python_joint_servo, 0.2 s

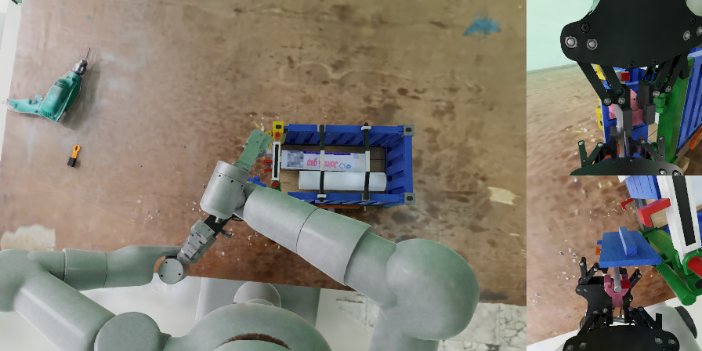R joints 132 -9 -121 -88 -133 3 -65, 313 99 185, 1 -3 -100, -24 -97 3, 12. L joints -49 64 116 -125 -31 -34 52, 344 91 125, 86 -52 0, -52 -86 2, 9. Camera 265 32 1150, 12 2 -99, 16 -99 0
right.servo_j([2.312, -0.156, -2.109, -1.531, -2.314, 0.049, -1.130])
right.gripper.move(0.012)
left.servo_j([-0.849, 1.117, 2.021, -2.181, -0.536, -0.597, 0.911])
left.gripper.move(0.009)

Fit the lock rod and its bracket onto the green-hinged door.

right.servo_j([2.306, -0.155, -2.116, -1.519, -2.319, 0.061, -1.135])
right.gripper.move(0.000)
left.gripper.move(0.000)
